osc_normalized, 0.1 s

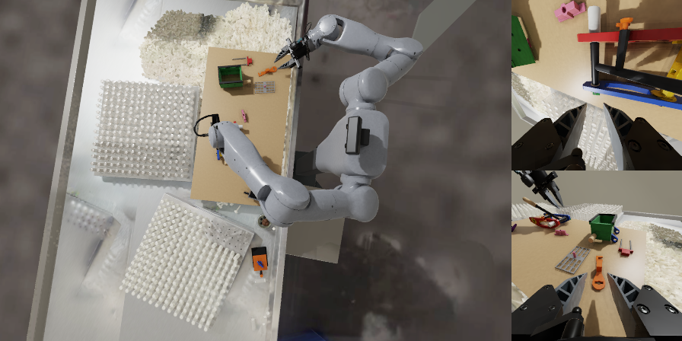R 291 -391 121, 77 40 -49, 46 -89 0, 32. L 545 -46 162, 35 -27 -90, -17 92 -35, 26. Camera 334 175 1167, 1 -7 -100, -99 -10 0

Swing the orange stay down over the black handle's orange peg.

[0.004, 0.006, 0.005, 0.002, 0.007, 0.004, 0.21, 0.000, 0.000, 0.000, 0.000, 0.000, 0.000, 0.38]
